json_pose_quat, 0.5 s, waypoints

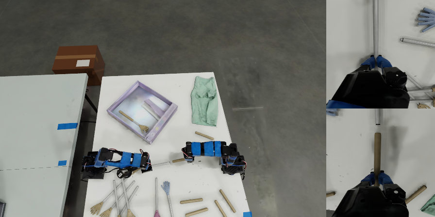R 21 -121 71, -2 -15 -99, 99 16 -4, 12. L -31 81 41, 0 -1 -100, -98 -20 0, 8. Camera -162 14 911, 47 -1 -88, 0 -100 1
{"right": {"position": [0.021, -0.121, 0.071], "rotation": [0.043, 0.646, 0.760, -0.064], "gripper": 0.012}, "left": {"position": [-0.031, 0.081, 0.041], "rotation": [0.002, 0.776, -0.631, 0.002], "gripper": 0.008}}

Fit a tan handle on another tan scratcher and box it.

{"right": {"position": [0.023, -0.109, 0.057], "rotation": [0.020, 0.627, 0.778, -0.033], "gripper": 0.000}, "left": {"rotation": [0.001, 0.775, -0.631, 0.002], "gripper": 0.000}}
